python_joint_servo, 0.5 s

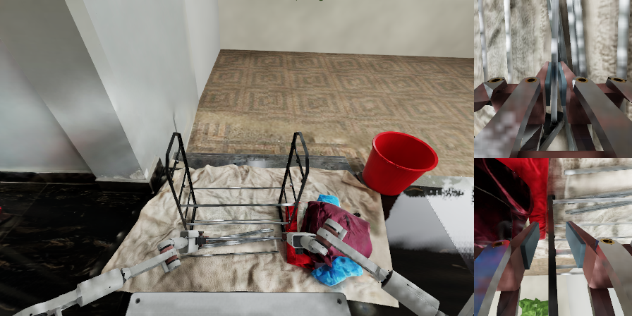R joints 123 -68 -145 -85 15 67 -128, 547 -219 167, 53 1 -85, 0 100 1, 34. L joints -98 -82 145 -61 4 28 33, 589 153 37, 46 -31 -83, -88 -2 -48, 8. Torso joints 106. Base. Camera 113 1 1051, 71 0 -71, 0 -100 0
right.servo_j([2.147, -1.178, -2.536, -1.485, 0.257, 1.168, -2.237])
right.gripper.move(0.034)
left.servo_j([-1.711, -1.434, 2.528, -1.069, 0.075, 0.491, 0.572])
left.gripper.move(0.008)
torso.move(0.106)
base.move(0.000, 0.000, 0.000)

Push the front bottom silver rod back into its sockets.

right.servo_j([2.133, -1.200, -2.512, -1.412, 0.244, 1.110, -2.270])
left.gripper.move(0.005)
